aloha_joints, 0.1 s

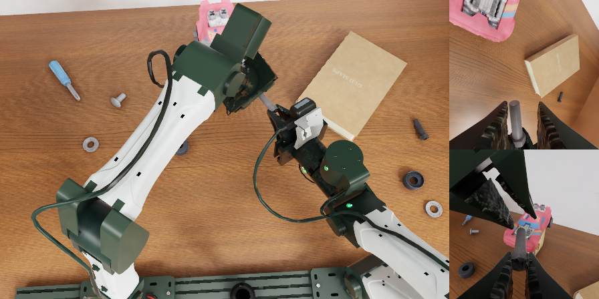R joints 24 66 20 38 -6 0, 323 -78 221, 85 51 -12, 51 -86 -1, 18. L joints -36 109 108 -59 7 -67, 372 -45 241, 34 -39 -85, 39 -77 51, 32. Camera 16 28 886, 33 -1 -94, -5 -100 -1
[-0.626, 1.906, 1.889, -1.029, 0.120, -1.163, 0.34, 0.421, 1.145, 0.351, 0.664, -0.112, 0.007, 0.19]

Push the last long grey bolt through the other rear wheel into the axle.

[-0.608, 1.962, 1.903, -0.957, -0.005, -1.011, 0.37, 0.315, 1.270, 0.427, 0.662, -0.275, -0.068, 0.04]
